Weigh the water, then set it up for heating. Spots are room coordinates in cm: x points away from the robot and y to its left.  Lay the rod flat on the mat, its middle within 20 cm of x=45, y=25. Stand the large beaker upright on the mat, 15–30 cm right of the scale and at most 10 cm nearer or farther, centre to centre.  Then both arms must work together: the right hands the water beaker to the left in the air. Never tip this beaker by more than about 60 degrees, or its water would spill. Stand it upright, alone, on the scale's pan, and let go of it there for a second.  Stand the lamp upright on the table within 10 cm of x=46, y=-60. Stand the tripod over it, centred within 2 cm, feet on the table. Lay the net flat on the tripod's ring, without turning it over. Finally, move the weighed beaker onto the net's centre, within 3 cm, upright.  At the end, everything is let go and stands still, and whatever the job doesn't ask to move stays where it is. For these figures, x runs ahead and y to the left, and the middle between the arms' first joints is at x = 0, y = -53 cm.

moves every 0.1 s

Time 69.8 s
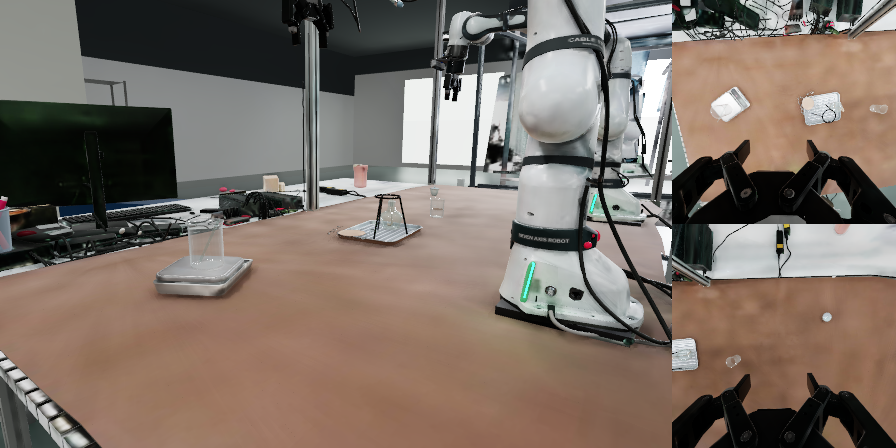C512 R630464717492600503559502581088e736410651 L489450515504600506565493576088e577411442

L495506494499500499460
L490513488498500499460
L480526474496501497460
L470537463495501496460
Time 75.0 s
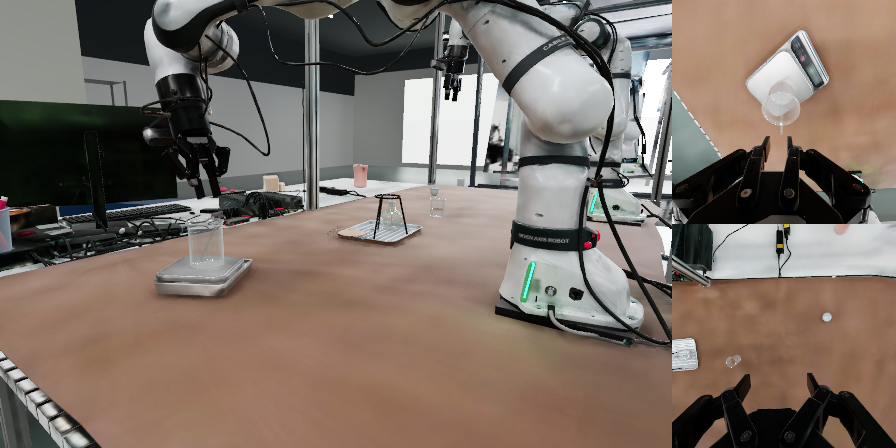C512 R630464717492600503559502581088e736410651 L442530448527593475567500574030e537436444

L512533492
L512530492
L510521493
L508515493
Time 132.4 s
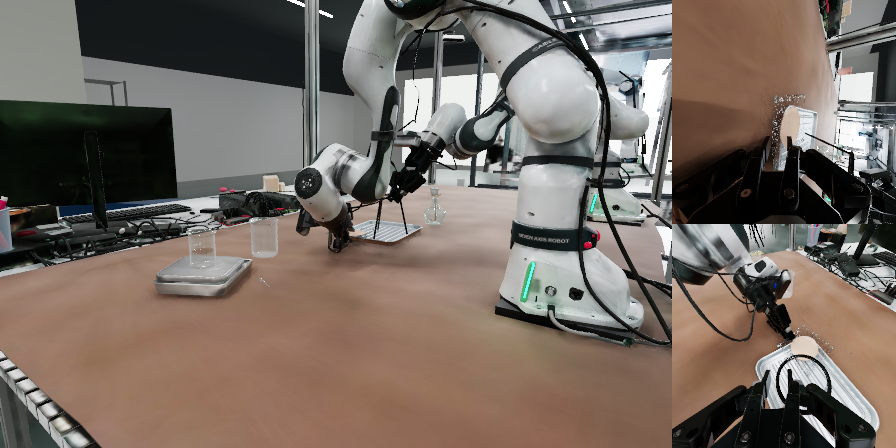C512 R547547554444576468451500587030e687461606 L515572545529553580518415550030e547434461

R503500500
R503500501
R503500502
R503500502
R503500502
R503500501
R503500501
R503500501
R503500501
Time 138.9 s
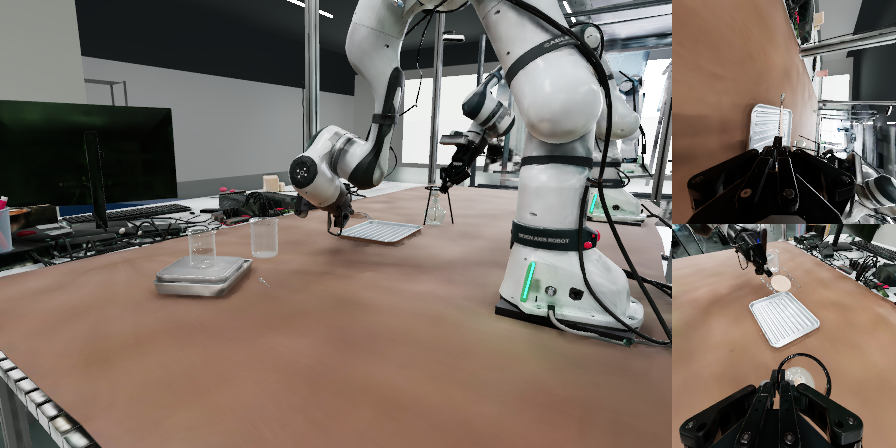C512 R596547600444577468452501587009e708423634 L515554544531540586514409538002e551427454

R498502501 L497496500
hold
hold
L500503500
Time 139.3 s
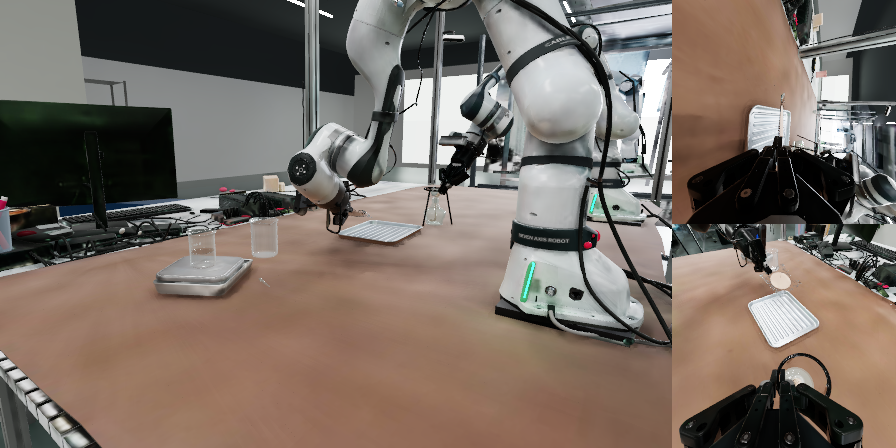C512 R595547601444577469452500588009e707424635 L514553544531540586514409538002e551426454

R501498499 L500502500
R501498499 L500502500
R501498499 L500502500
L500502500
L500502500
L500502500
L500502501
L500502501
L500502501
L500502501
L500502501
L500502501
L500502501
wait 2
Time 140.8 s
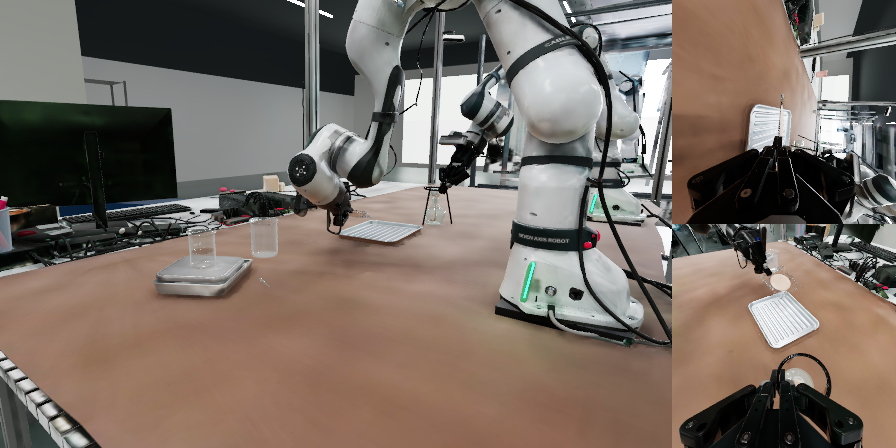C512 R595547600444577469451500587009e707424635 L514553543531540586513409538002e551427454

hold
R502501500
R502501500
R502501500500500500514
R502501500500500500510
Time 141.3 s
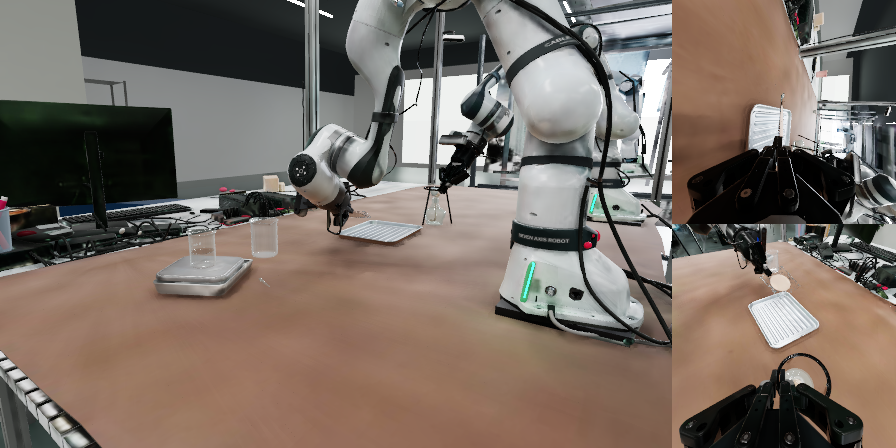C512 R595547600444577469451500587013e707424635 L514553543531540586513409538002e551427454

R502501500500500500510
R502501500
R502502500
R502502500
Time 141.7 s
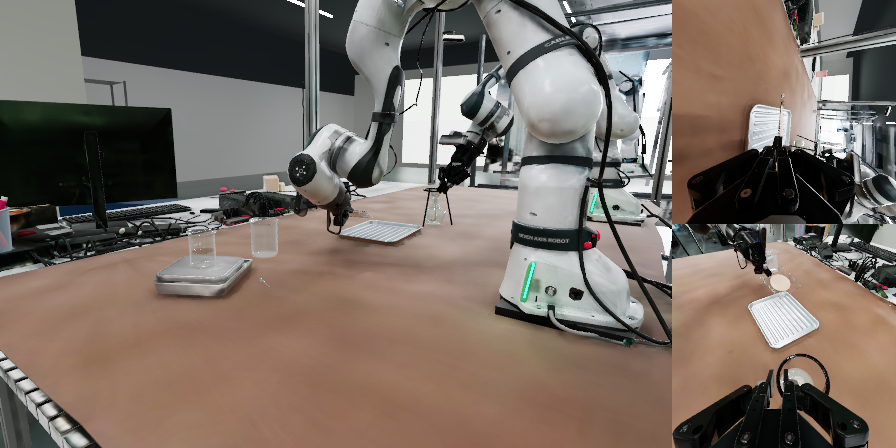C512 R595547600444577469452501588019e707424635 L514553544531540586513408538002e551427454

R502501500
hold
hold
hold
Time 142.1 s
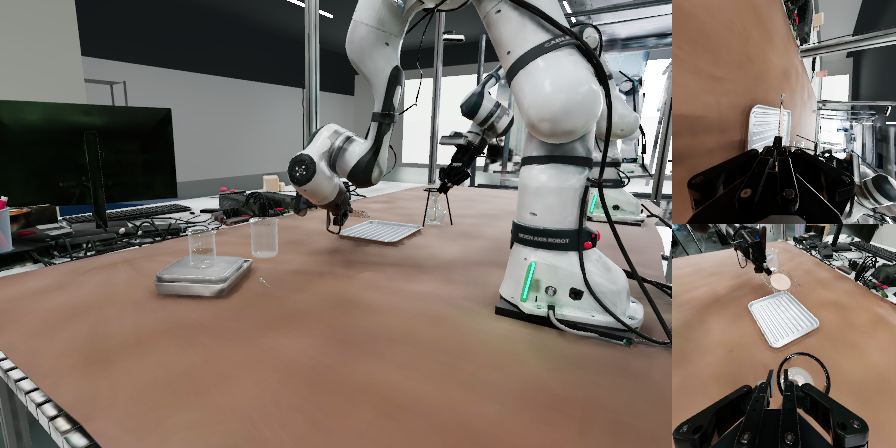C512 R596547600444577469452500588019e707424634 L514553544531540586514408538002e551427454

hold
R500491500 L501491501502501499498
R500482500 L502481502504502498498
R505466506 L517470511506503497498
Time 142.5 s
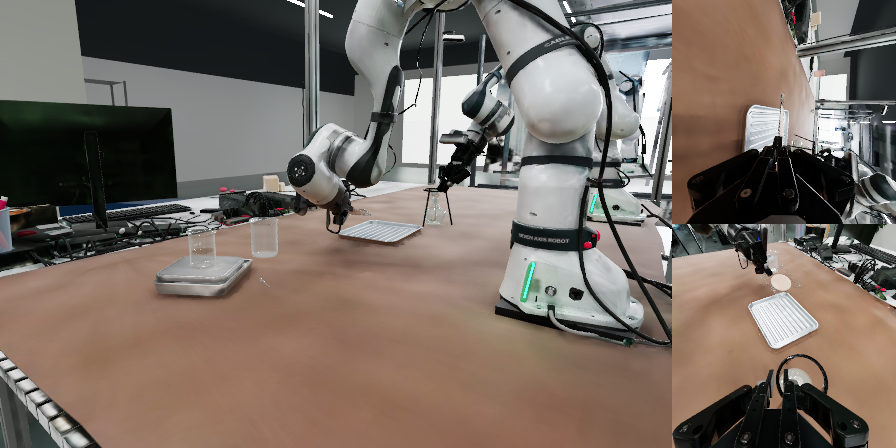C512 R595545601443576469451499587019e709422634 L515551545532538587513407535002e551427454

R512453511499499499500 L531463519507504496498
R530456527499496499500 L549461530508504496499
R547463543499494499500 L563460539508504496498
R559474557499493498540 L572462543507503495498
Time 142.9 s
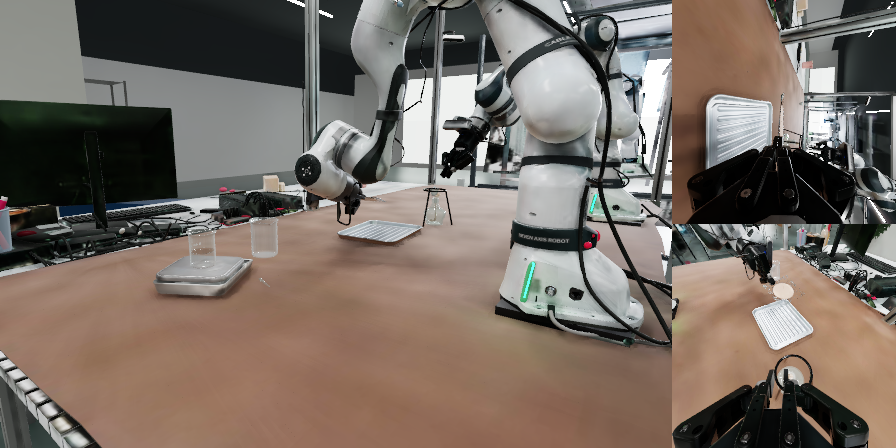C512 R601533607444576467449500586019e722415635 L526543555540529587511404526002e554426455

R562480564500492498540 L576464543507502496498
R560484561501492498540 L576469541508501496499
R556485554501492499540 L574473539508501497498
R550487546502492499540 L572480537508501497498
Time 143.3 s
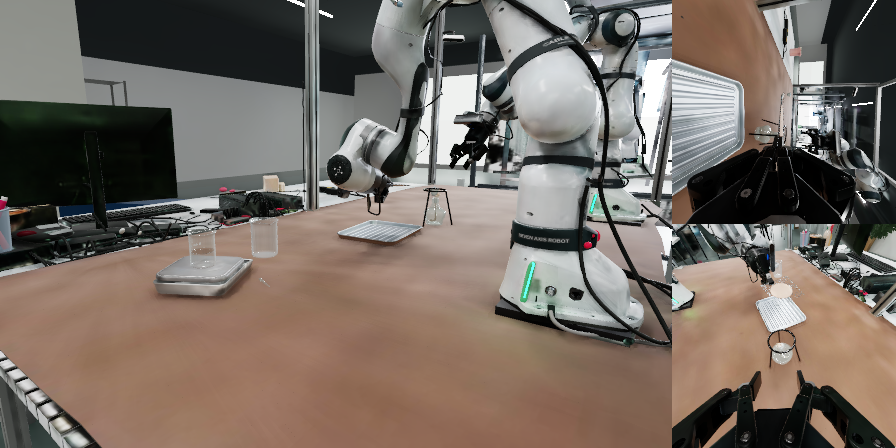C512 R617527626446575463444501583066e740408635 L549536570546519587507402518002e560424460

R545488540502492499528 L570485538508501497498
R539490535502493499516 L566491537507501497498
R534491532502494499500 L563497537507501497498
R528493527502495499500 L555502535506500497498
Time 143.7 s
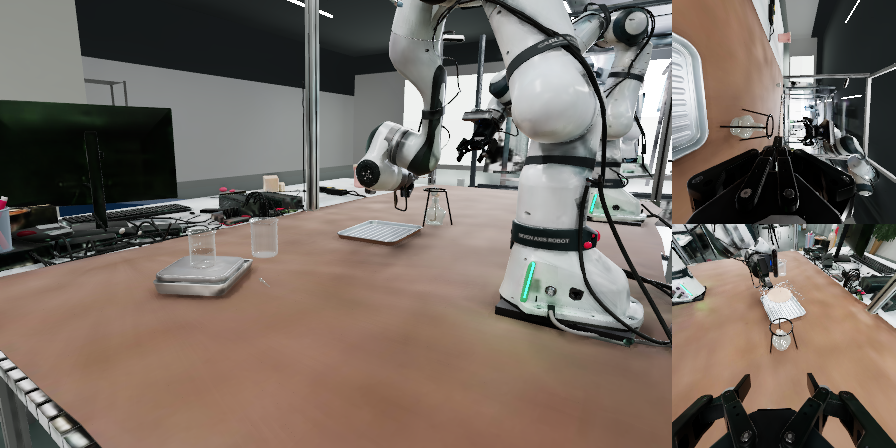C512 R628524637447575460440501580087e752407634 L571532582550511586504401510002e563425465

R524494523502495498500 L548505535506500498498
R518495518502496498500 L538508534506499498498
R514497515502496498500 L531510533505499498499
R509498511502497498500 L521513529503498498498
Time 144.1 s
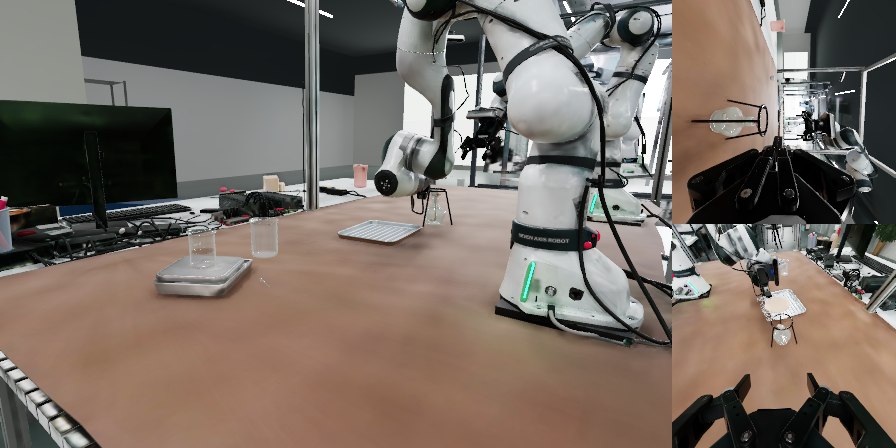C512 R633523641448575458438501579087e757407633 L584534590552505585502400505002e563429472

R506500507502497498500 L515515526502498499499
R503500506503498498500 L507513521501497499498
R502501505503498498500 L503511517501497500498
R502500505503498499500 L500507512500496500498
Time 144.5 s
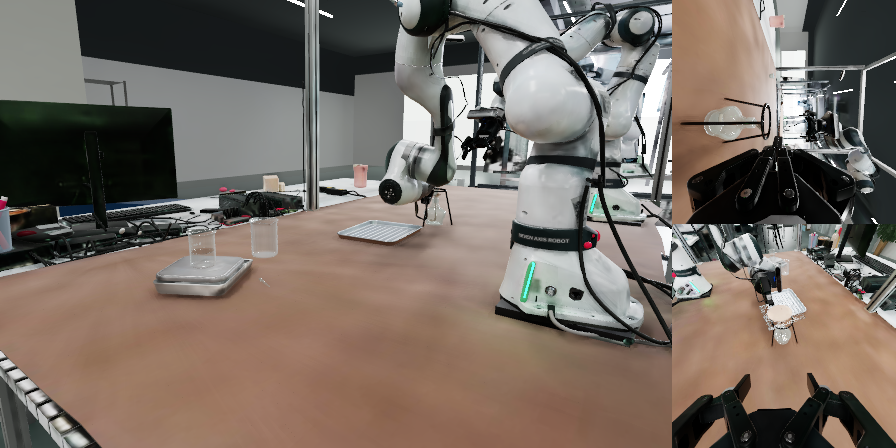C512 R634523641449575458438501578087e757407633 L588539595553503585501400503002e562434476

R502500505502498499500 L499503509500496500498
R501500505 L499500506499497501498
R501500503 L500498505499497501498
L500498505499497501498
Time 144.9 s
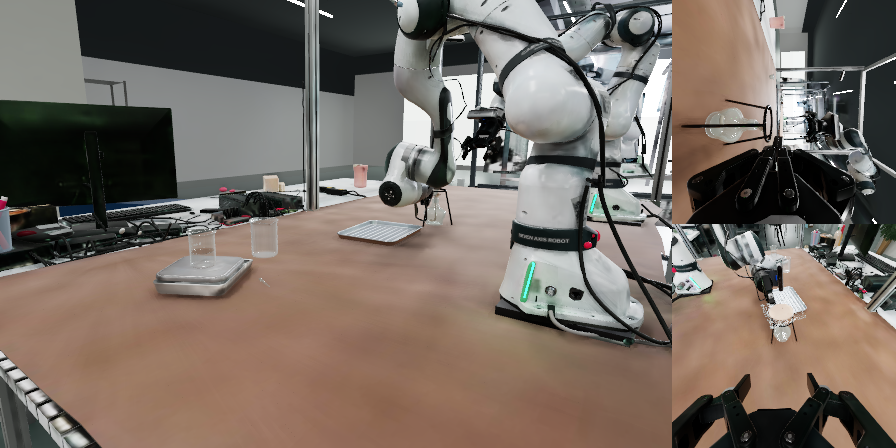C512 R634523643450576459436500577087e757407633 L588539596552503585501400503002e561435477

L500498504499497501498
R498499498 L500498503
R498499498 L500498501
R498499499 L498498500
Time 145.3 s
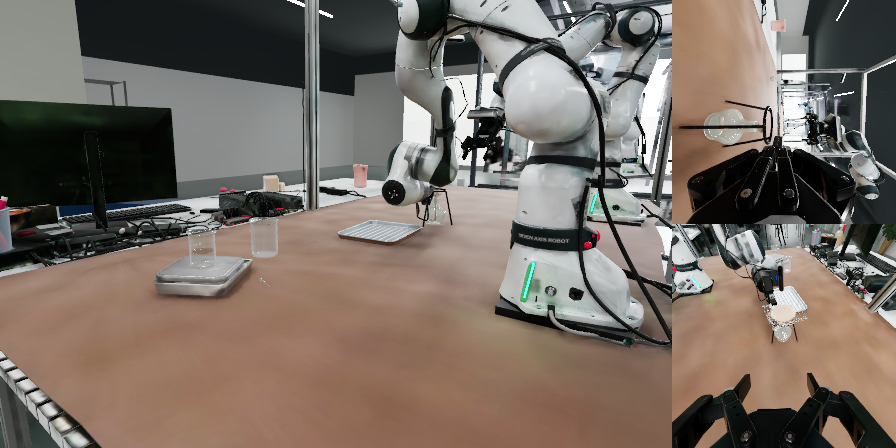C512 R635523643450576459436500577087e757407633 L588540597551504586502400504002e561435477

L498498499
R498499501 L498497498
L498497498
L498497498
L499497498
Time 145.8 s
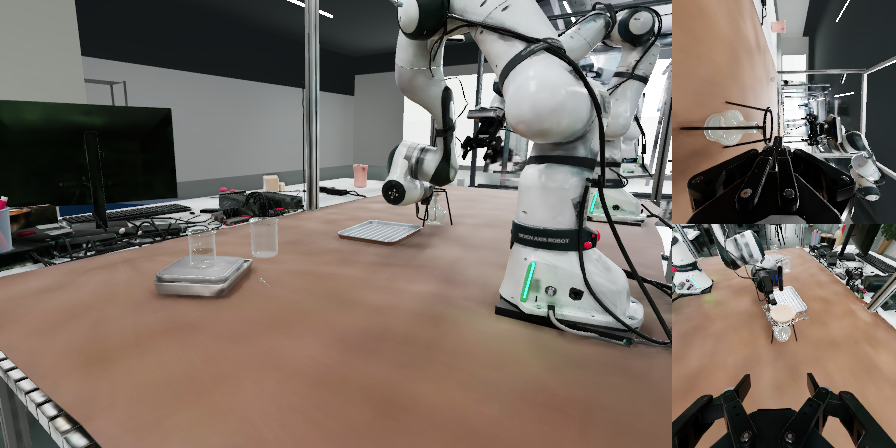C512 R634523643450576459436500577087e757407633 L588539597550504586502400504002e561435477

L500498498
L501498498
L501499498
L501500497
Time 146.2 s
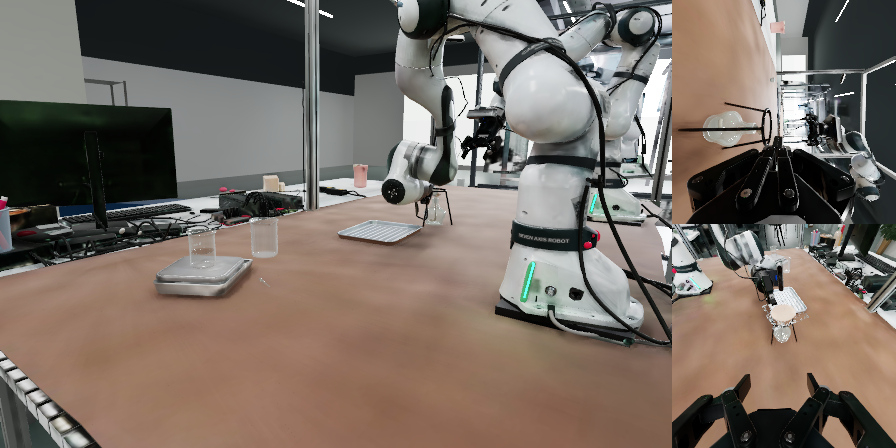C512 R634522643450576459436500577087e757407633 L587539598550504586502400503002e561435477

L501500497
L501501497
L501506497
L501511498
L501514499
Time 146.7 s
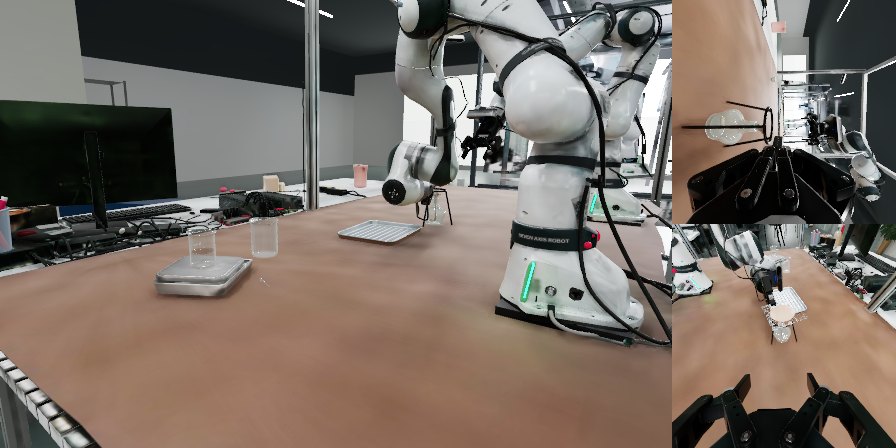C512 R634522643450576459436500577087e757407633 L588540597550504586502400504002e561435477

L500518500
L500519502
L499519503
L499517504
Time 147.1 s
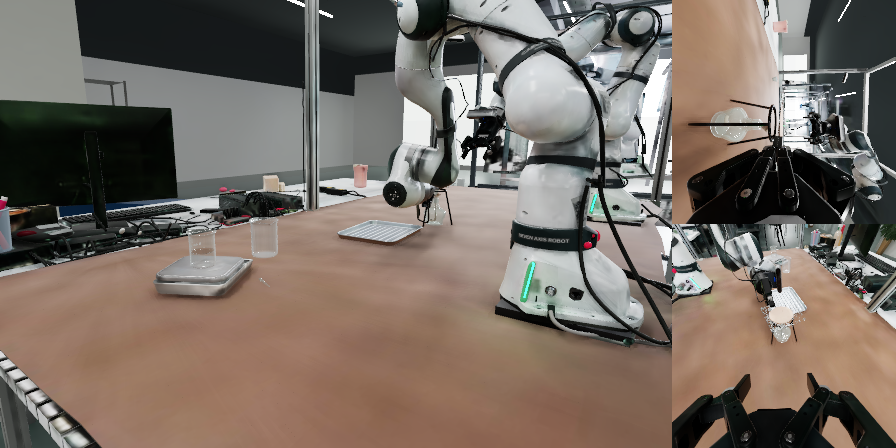C512 R634522643450576459436500577087e757407633 L588542596550505586502400505002e561435477

L498514504
L498511505
L498510506
L498510506
L498510506
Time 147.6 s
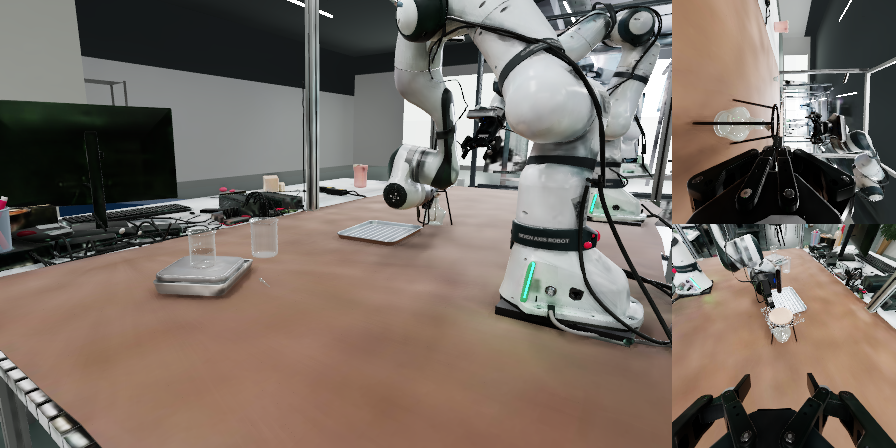C512 R634522643450576459436500577087e757407633 L588543595550505586502400505002e560436478

L498509506
L499506506
L500503505
L501500503
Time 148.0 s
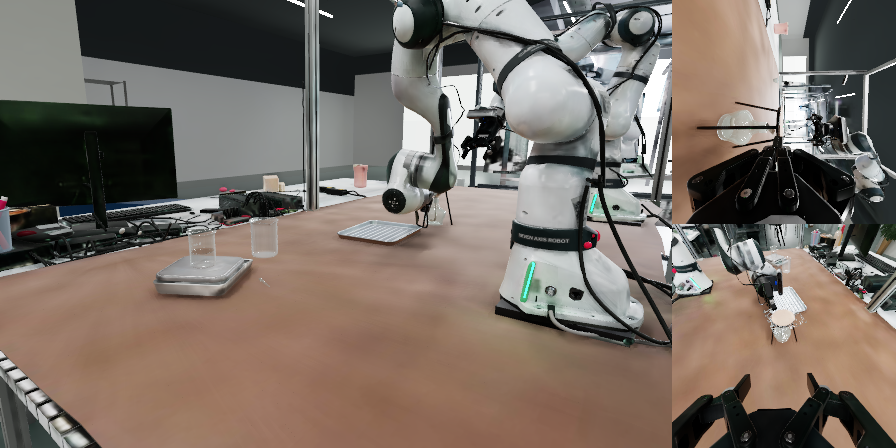C512 R634522643450576459436500577087e757407633 L587545597549504587501400504002e559439479

L502499501
L503498499
L503498498
L503498498
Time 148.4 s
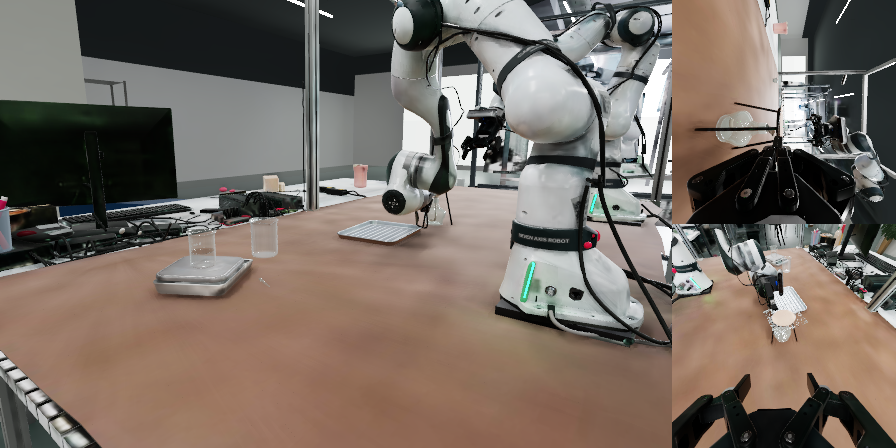C512 R634523643450576459436500577087e757407633 L588545598550503587501400503002e559440480

L502498497
L501498497
L501498497
L500498497
L500498498
L500498498
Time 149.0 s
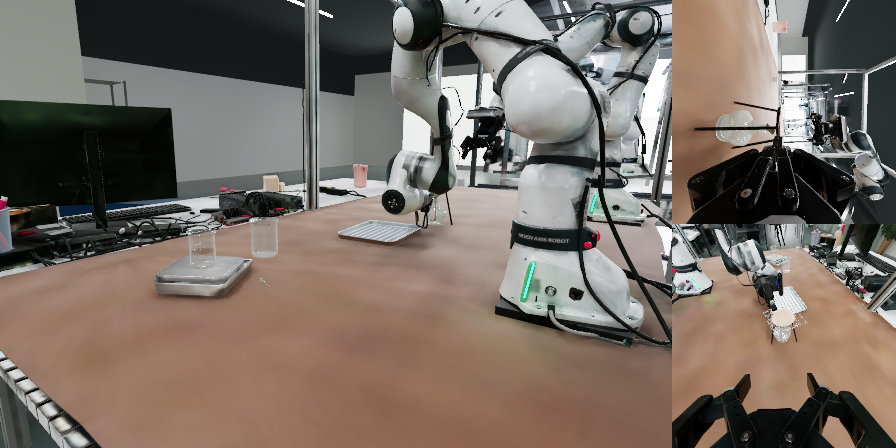C512 R634523643450576459436500577087e757407633 L588545597550503586502400503002e559440480

L500498498
L500498498
L500498498
L500499498
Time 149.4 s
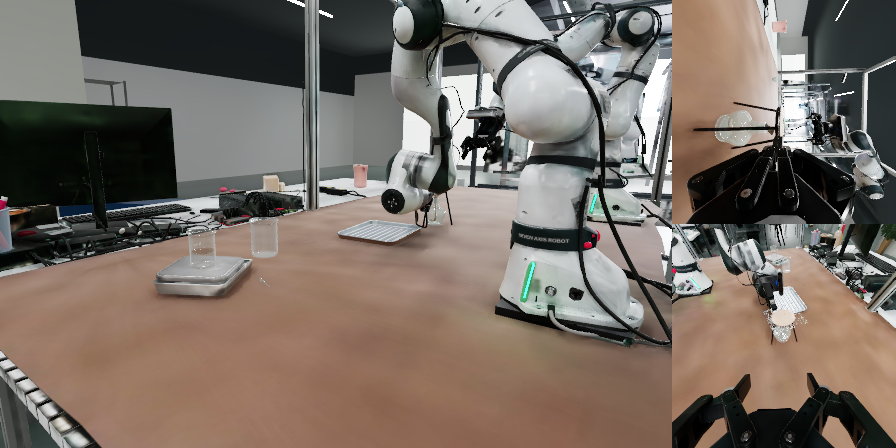C512 R634523643450576459436500577087e757407633 L588545597550503586502400503002e559439480

L501500498
L501500498
hold
hold
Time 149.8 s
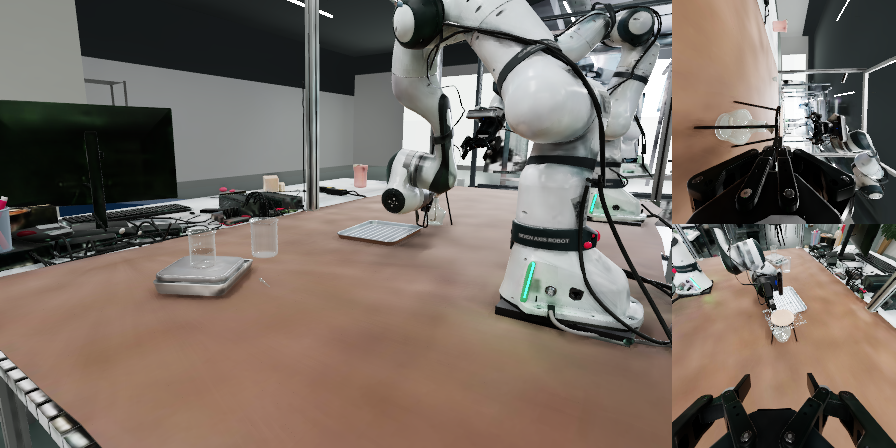C512 R634523643450576459436500577087e757407633 L588545597551504586502400503002e559439480

hold
hold
hold
hold
L499501501500500500521
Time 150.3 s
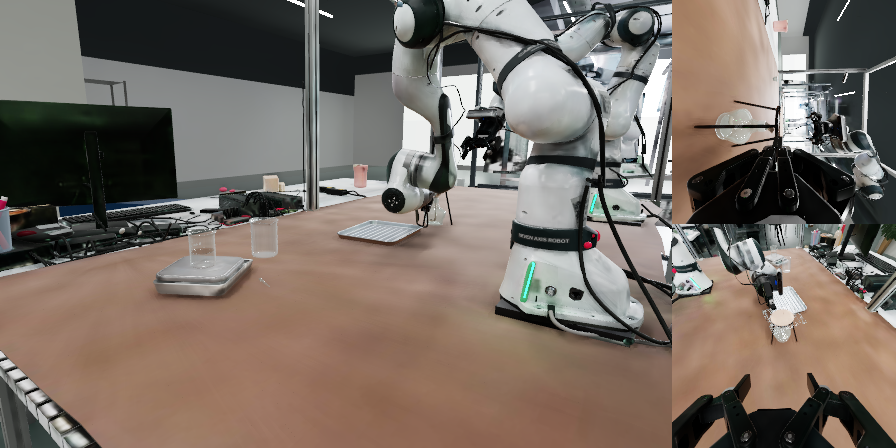C512 R634523643450576459436500577087e757407633 L588545597551504586502400504002e559439479

L499501501500500500520
L499500501500500500521
L499500501500500500508
hold
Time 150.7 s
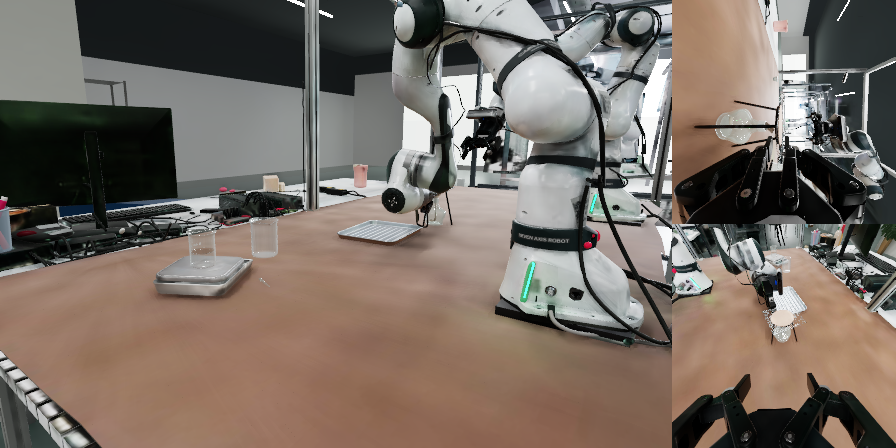C512 R634523643450576459436500577087e757407633 L588545597550504586502400504022e559439479

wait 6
L495500492
L490500483
L478499464500500500540
L468496447500501500540
L454492434497503504540
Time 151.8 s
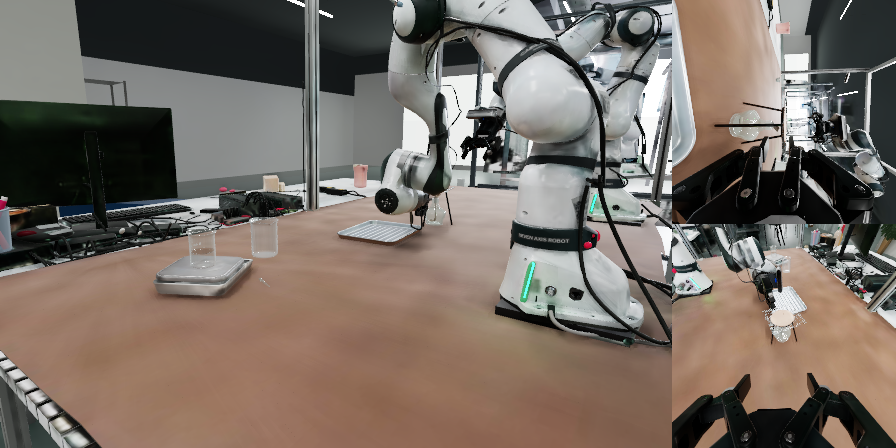C512 R634523643450576459436500577087e757407633 L581547589551507586504400506041e558436476

L444488429493505509540
L439485429490506512540
L439482432489506514527
L442484434488507515515
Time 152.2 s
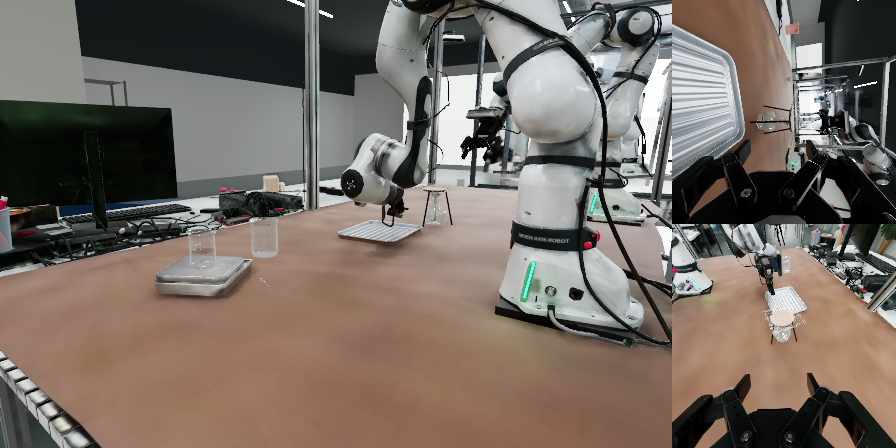C512 R634523643450576459436500577087e757407633 L560544570555522581517403515087e558428465

L444488435488507516500
L445491436488508516500
L445494436488508515500
L444496437488508515500
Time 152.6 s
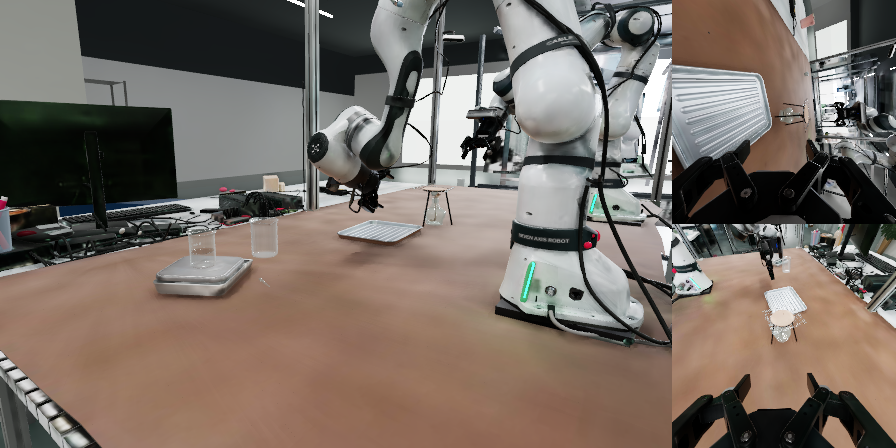C512 R634523643450576459436500577087e757407633 L541541550555542572535410526088e562420455

L442496439488508515500
L440496441488508515500
L439496443488508515500
L438497443488508515500
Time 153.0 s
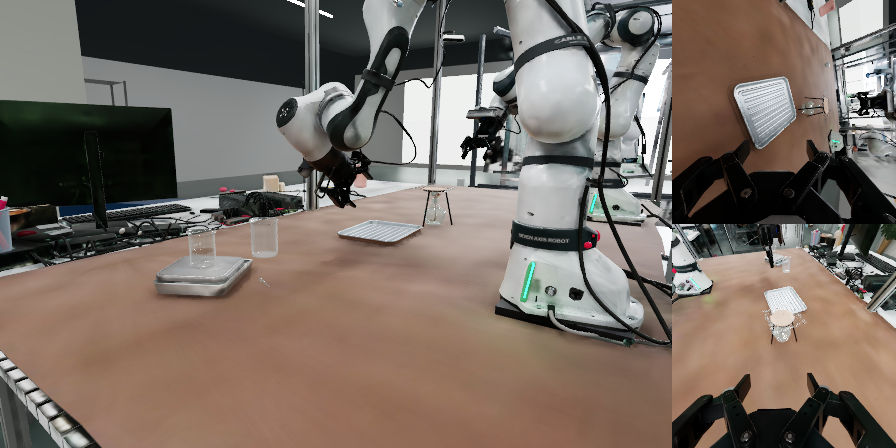C512 R634523643450576459436500577087e757407633 L521539532551561561552422534088e564417448

L438497443488508514500
L438498443487509514500
L438498443487509514500
L438499443487509514500
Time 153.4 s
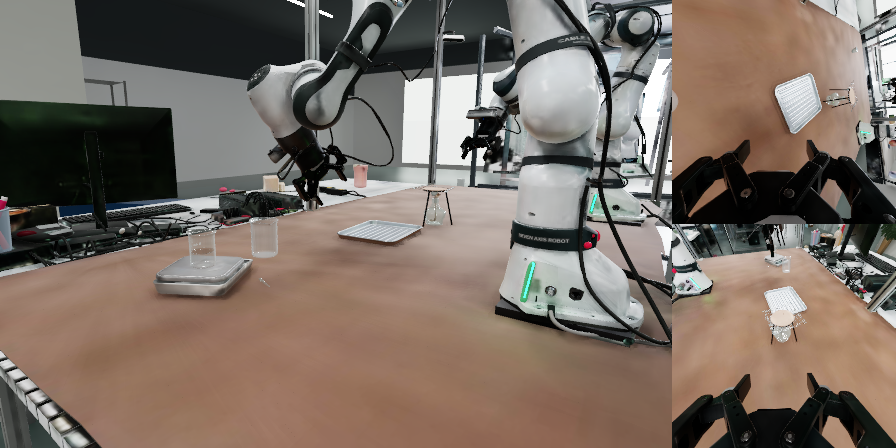C512 R634523643450576459436500577087e757407633 L501537514542577548567438540088e563416445

L438499443488509513500
L437500442487510513500
L436502442487510513500
L435504442487510513500
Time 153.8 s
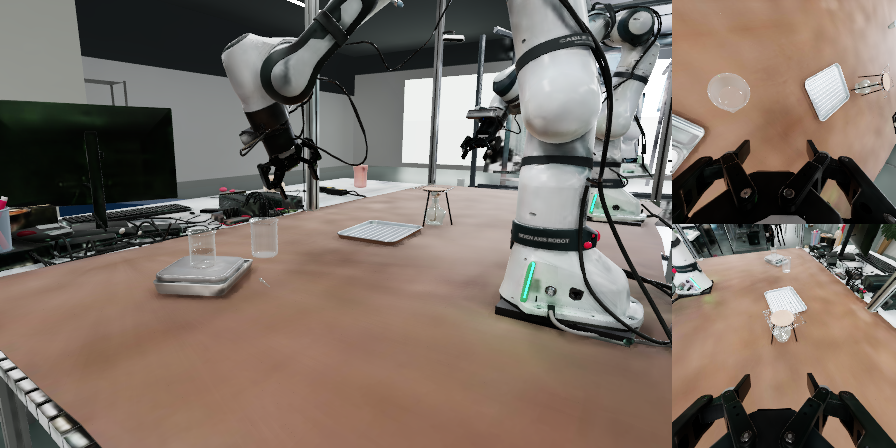C512 R634523643450576459436500577087e757407633 L482533495531589534579456542088e562416443

L434508443487510512500
L432511442487511512500
L431513442486512512500
L433514443487513512500
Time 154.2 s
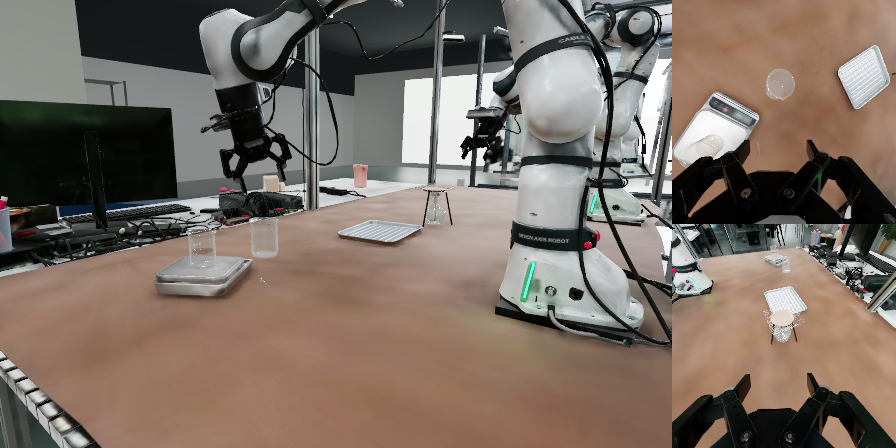C512 R634523643450576459436500577087e757407633 L462530478517596520587476542088e559418442

L435514445487512511500
L441514449488512509500
L445514452488511508500
L452518459489511507500
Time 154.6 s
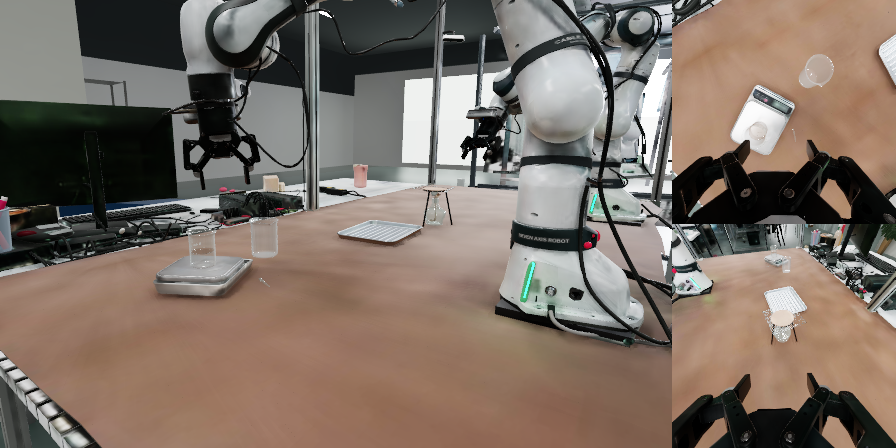C512 R634523643450576459436500577087e757407633 L445528463504600508592493538088e554421442

L458522463490510507500
L470531473492509503500
L480539480495507500500
L489539487496506497500
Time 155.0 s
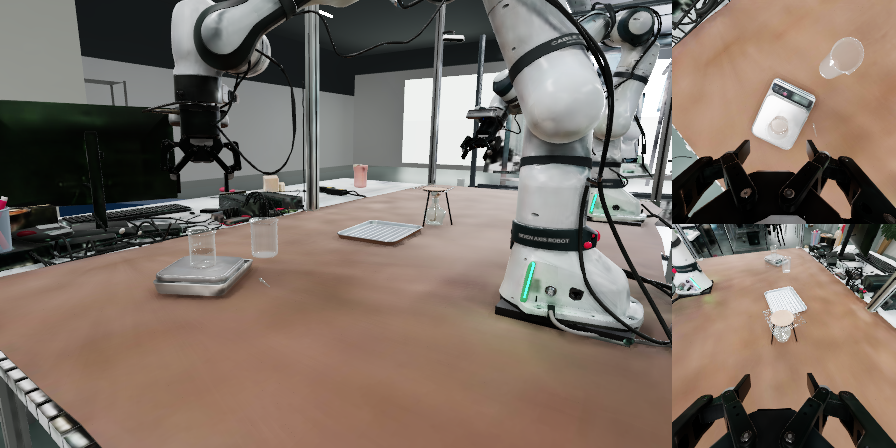C512 R634523643450576459436500577087e757407633 L436532456497600502594502535088e550424443

L493537491497505497500
L495530493498505496500
L497523495498505496500
L498519495499505496500
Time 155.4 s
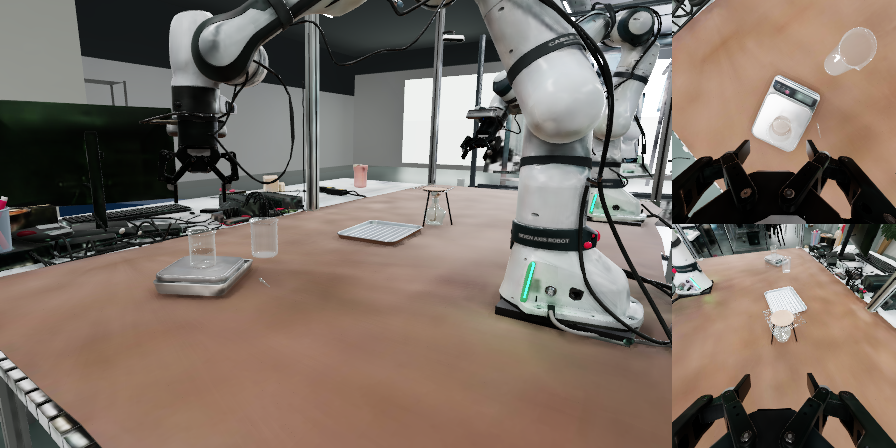C512 R634523643450576459436500577087e757407633 L435536456497600501594502535088e548425444

L498517495499505497500
L499518495499505496500
L499518495499505496500
L499517496499504496500
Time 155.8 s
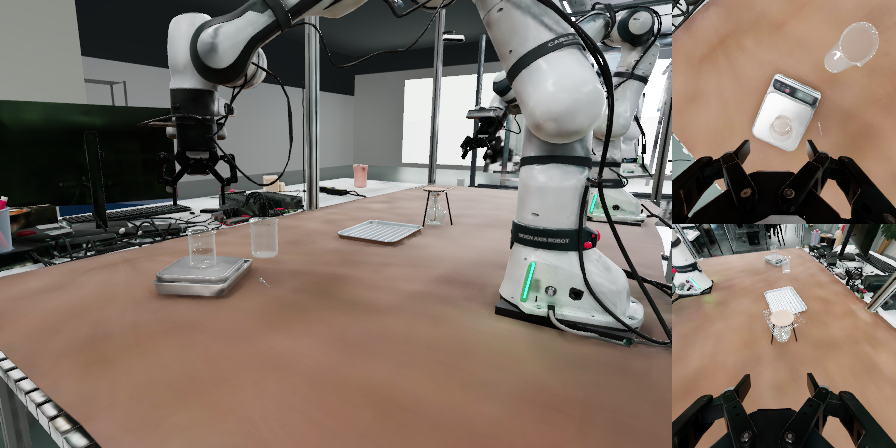C512 R634523643450576459436500577087e757407633 L435538455498600500595502532088e547426444

L500513498499502497500
L500506500
hold
L502496502
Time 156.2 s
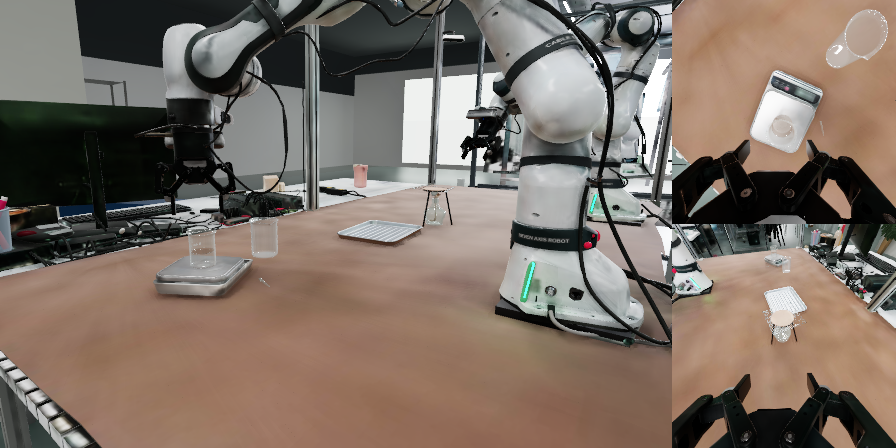C512 R634523643450576459436500577087e757407633 L434541454500600500595500531088e545429444

L502495501
L503496500
L503498499
L504498499
L504498499
L504498500
L504498500
L504498500
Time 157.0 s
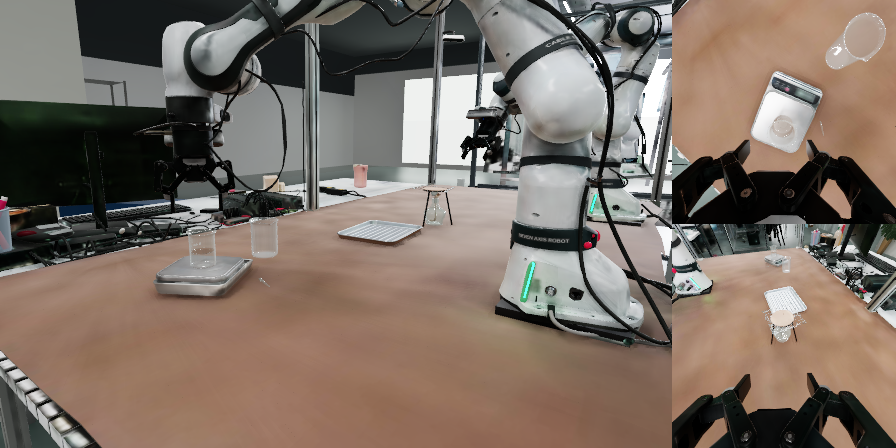C512 R634523643450576459436500577087e757407633 L434540455500600500595500531088e545429444

L504499499
L504500499
L503500500
hold
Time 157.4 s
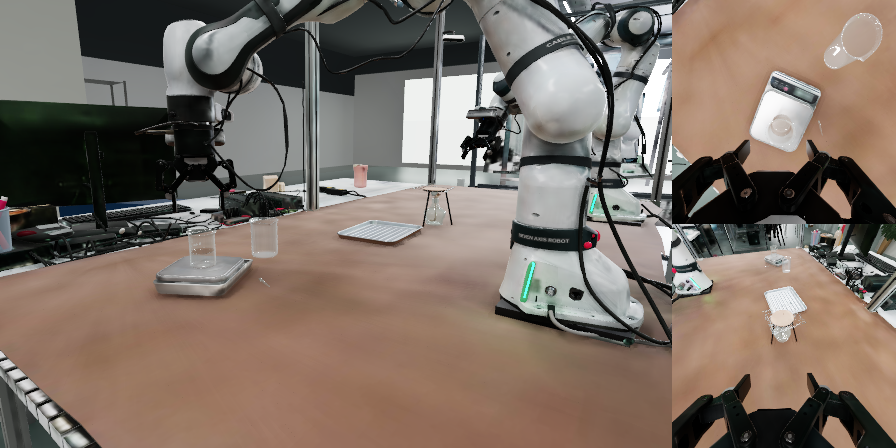C512 R634523643450576459436500577087e757407633 L435540454501600500595499531088e545428444

hold
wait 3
L499509501
L499518501
L499529500
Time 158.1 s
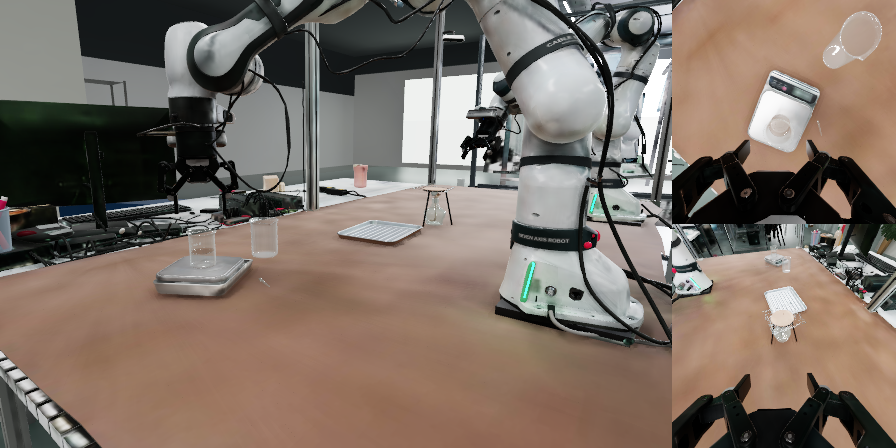C512 R634523643450576459436500577087e757407633 L436541455501600500595499531088e545428444

L498537500
L496538500
L493537500
L492531500
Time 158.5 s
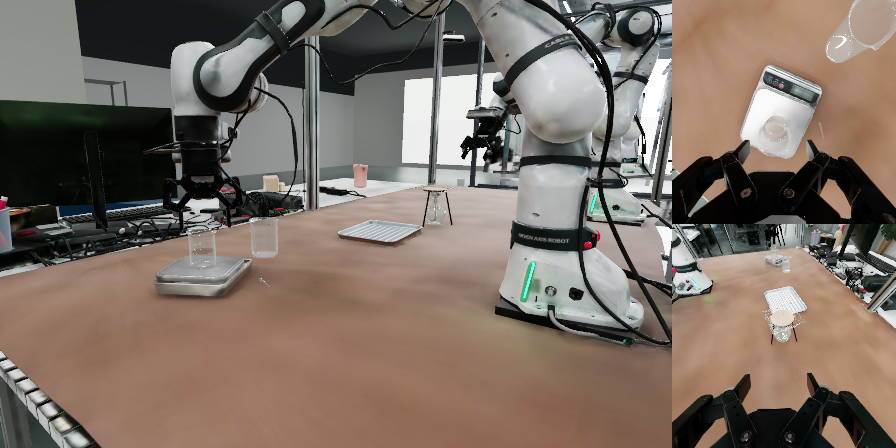C512 R634523643450576459436500577087e757407633 L437550454501600499595500530088e544430445

L491524500
L491517501
L491511501
L491508501
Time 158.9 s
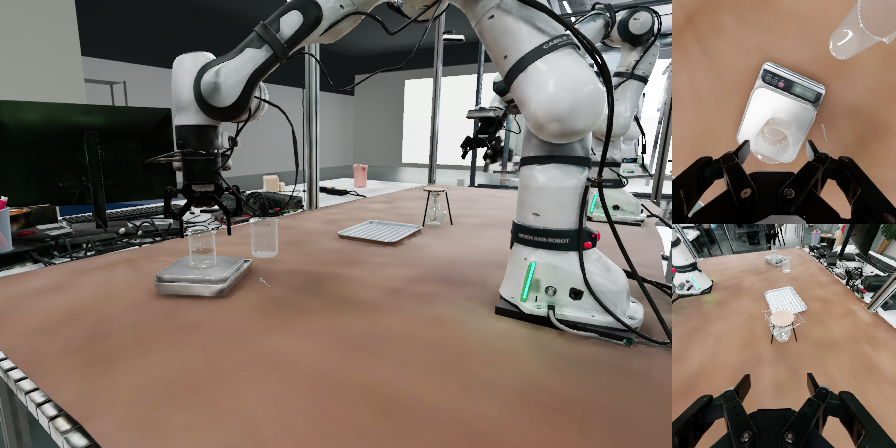C512 R634523643450576459436500577087e757407633 L437553454501600498595500530088e542431445

L491507501
L491507501
L492507501
L493506502
L494504502
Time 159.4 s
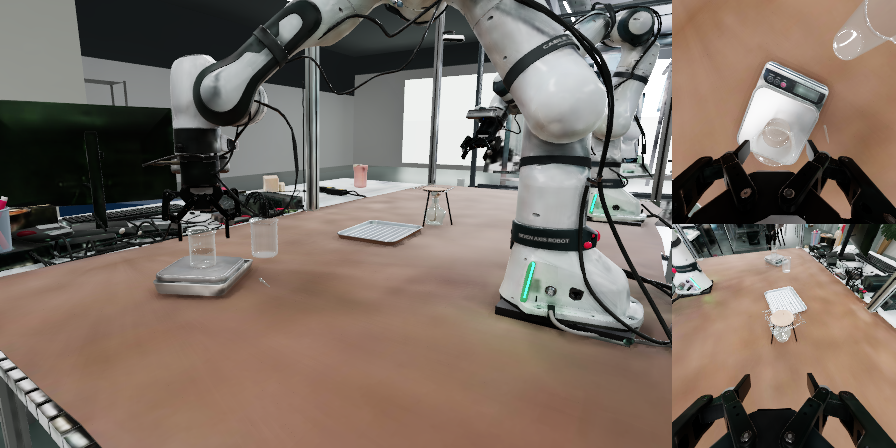C512 R634523643450576459436500577087e757407633 L436555454500600499595500532088e541432445

L495501502
L496499502
L499498501
hold
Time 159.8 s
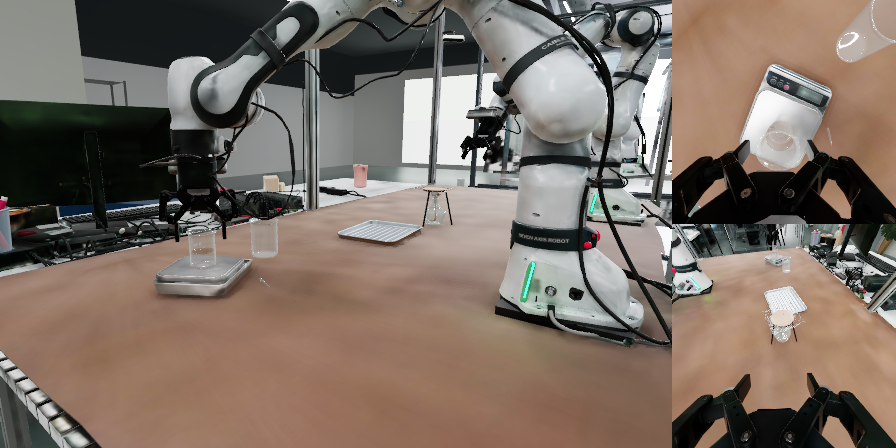C512 R634523643450576459436500577087e757407633 L434555455500600500595501531088e540433446

L502499499
L503499499
L503499499
L503499499
L503499500
